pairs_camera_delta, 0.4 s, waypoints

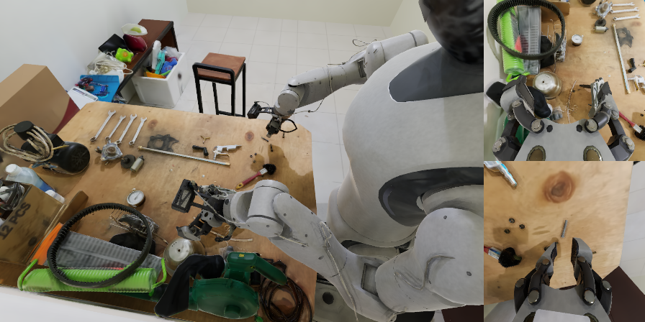R 125 -123 1013, -23 47 85, 42 -74 52, 27. L -141 137 617, -80 16 57, 24 -80 55, 120. Camera 812, 0 -57 -82

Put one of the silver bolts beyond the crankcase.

R: position x=-15 y=+16 z=+34 rotation rx=+0.0 ry=-0.1 rz=+0.1 grip=+1 | L: position x=+0 y=+0 z=+0 grip=+1
